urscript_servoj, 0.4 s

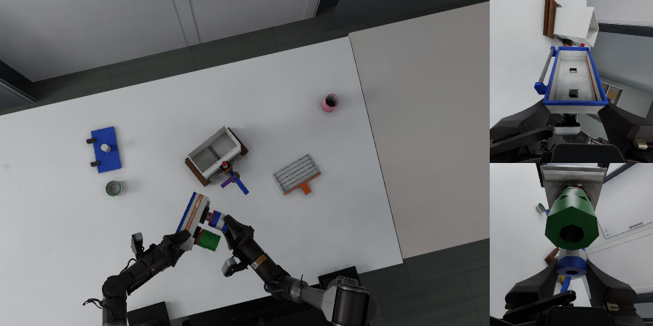R joints 70 91 -26 45 -58 -83, 269 -13 178, 86 48 -18, 36 -33 87, 45. L joints -4 67 -38 -75 56 -2, 252 107 230, 38 -80 -46, 38 -31 87, 76. Camera 237 -64 1499, 15 -3 -99, -22 -98 0
servoj([1.2304, 1.5848, -0.4581, 0.7880, -1.0154, -1.4547]) # right
rq_move(139) # right
servoj([-0.0699, 1.1758, -0.6593, -1.3089, 0.9788, -0.0280]) # left
rq_move(61) # left

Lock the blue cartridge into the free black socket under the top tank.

servoj([1.2257, 1.5928, -0.4777, 0.7826, -0.9967, -1.4731]) # right
rq_move(255) # right
servoj([-0.0750, 1.1778, -0.6600, -1.3105, 0.9832, -0.0258]) # left
rq_move(166) # left
